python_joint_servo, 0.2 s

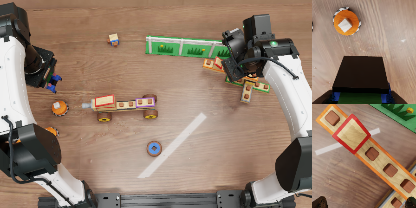R joints 5 98 85 -58 -3 -20, 396 -214 167, 35 4 -93, 40 -91 11, 58. L joints 14 109 111 -90 -2 -56, 348 345 210, 5 2 -100, 94 -33 4, 40. Camera 20 38 903, 33 -1 -94, -2 -100 0
right.servo_j([0.081, 1.717, 1.481, -1.010, -0.052, -0.349])
right.gripper.move(0.058)
left.servo_j([0.247, 1.903, 1.942, -1.569, -0.026, -0.986])
left.gripper.move(0.040)

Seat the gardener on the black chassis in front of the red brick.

right.gripper.move(0.057)
left.servo_j([0.122, 1.868, 1.912, -1.583, -0.023, -1.224])
left.gripper.move(0.000)
